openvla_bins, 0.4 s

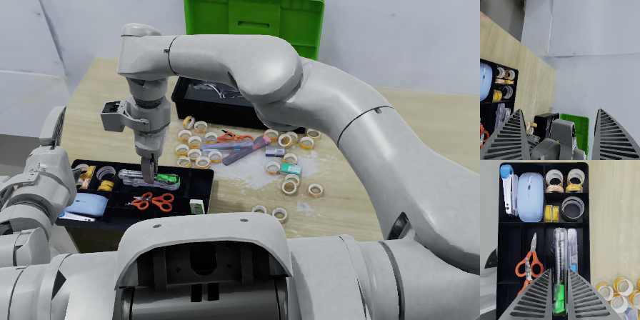R -209 34 1067, -12 64 76, 10 -75 65, 22. L -325 -35 857, -10 -47 88, -5 -88 -48, 119. Camera 903, 0 -65 -76

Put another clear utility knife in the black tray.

128 140 141 128 128 128 77 128 128 128 128 128 128 253
